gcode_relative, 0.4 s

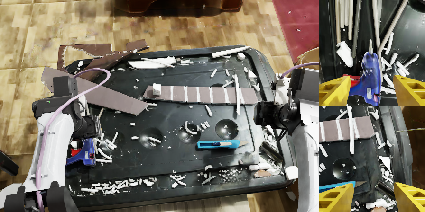R 398 -273 148, 42 -4 -91, -8 -100 0, 51. L 365 262 72, 15 4 -99, 23 -97 0, 55. Camera 71 17 866, 44 2 -90, 2 -100 -2

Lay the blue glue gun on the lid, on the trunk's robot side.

T1 G91 G1 X0.0 Y0.0 Z0.0 A0.0 B0.0 C0.0 S51.8
T2 G91 G1 X0.8 Y1.2 Z-8.7 A0.0 B0.0 C0.0 S55.7
